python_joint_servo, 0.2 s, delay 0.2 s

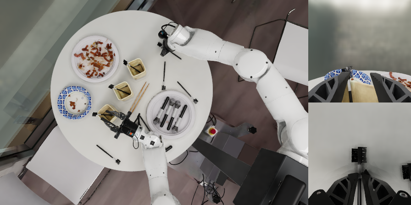R joints -14 -53 -19 -38 112 46 -7, 593 -386 12, 29 -4 -96, -12 -99 0, 3. L joints 32 -72 15 -59 -73 -44 52, 660 91 142, 100 3 8, 2 -99 10, 29. Camera 457 -30 1112, 3 -5 -100, -87 -49 0
right.servo_j([-0.251, -0.928, -0.328, -0.657, 1.956, 0.809, -0.129])
right.gripper.move(0.003)
left.servo_j([0.564, -1.258, 0.254, -1.034, -1.276, -0.767, 0.909])
left.gripper.move(0.029)

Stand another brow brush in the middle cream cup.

right.servo_j([-0.180, -0.813, -0.289, -0.895, 2.007, 0.784, -0.275])
right.gripper.move(0.000)
left.servo_j([0.565, -1.041, 0.271, -1.404, -1.153, -0.712, 1.084])
left.gripper.move(0.030)
